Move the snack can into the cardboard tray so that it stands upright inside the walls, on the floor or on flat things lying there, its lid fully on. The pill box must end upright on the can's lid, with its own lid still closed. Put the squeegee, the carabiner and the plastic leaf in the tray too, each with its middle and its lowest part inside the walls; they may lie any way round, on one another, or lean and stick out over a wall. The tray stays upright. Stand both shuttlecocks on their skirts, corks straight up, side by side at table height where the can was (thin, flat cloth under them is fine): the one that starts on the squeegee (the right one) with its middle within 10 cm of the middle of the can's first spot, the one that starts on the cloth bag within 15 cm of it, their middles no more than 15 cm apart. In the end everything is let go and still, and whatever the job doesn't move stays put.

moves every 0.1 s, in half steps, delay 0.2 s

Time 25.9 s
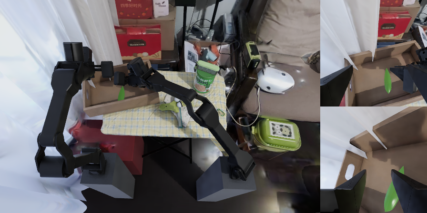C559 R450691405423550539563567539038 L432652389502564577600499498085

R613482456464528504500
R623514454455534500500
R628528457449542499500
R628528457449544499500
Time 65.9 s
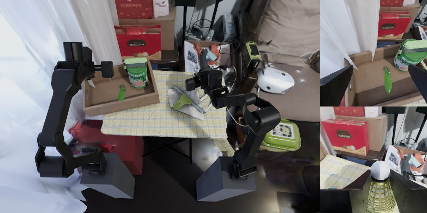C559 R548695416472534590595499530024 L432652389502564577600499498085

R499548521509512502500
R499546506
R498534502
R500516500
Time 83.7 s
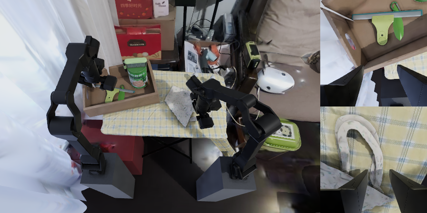C559 R549711361501600502520502402032 L429676377490599511597512477051

R542446515531430501500
R544458515534430494500
R544458515537432490500
R546460514537436483500
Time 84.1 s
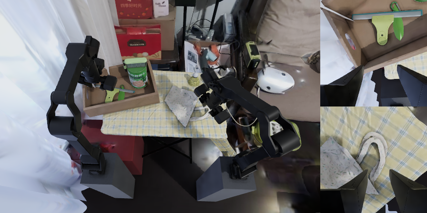C559 R557698364494598520560519422032 L429676377490599511597512477051

R546458514538436479500
R544458515537438473500
R544458515538440469500
R542460513537446465500
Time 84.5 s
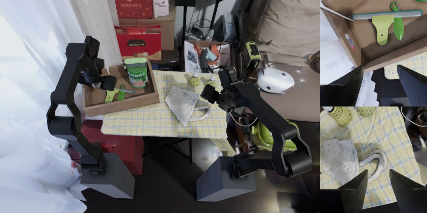C559 R566689367490591540589526463032 L429676377490599511597512477051

R542460513535448463500
R533470509527462467500
R526476508521474475500
R509490502510486488500
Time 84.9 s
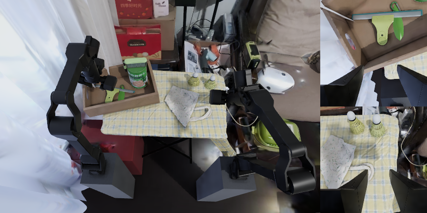C559 R574681370490582557600508505032 L429676377490599511597512477051

R504498501
hold
hold
hold
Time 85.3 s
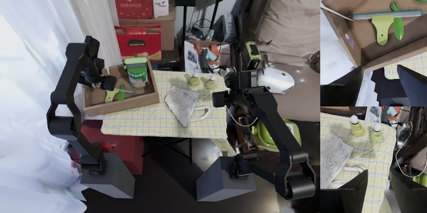C559 R575679371491579561599500515032 L429676377490599511597512477051

hold
hold
hold
hold
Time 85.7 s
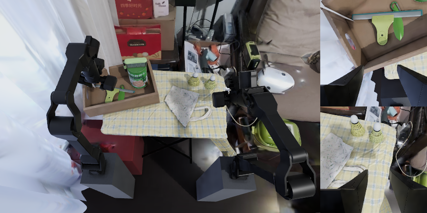C559 R575679371491579561599500514032 L429676377490599511597512477051

hold
hold
hold
hold
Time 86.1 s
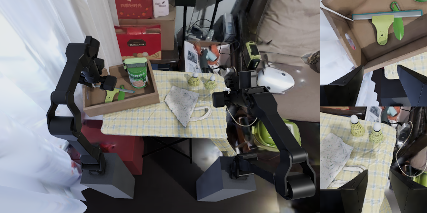C559 R575679371491579561599500514032 L429676377490599511597512477051

hold
hold
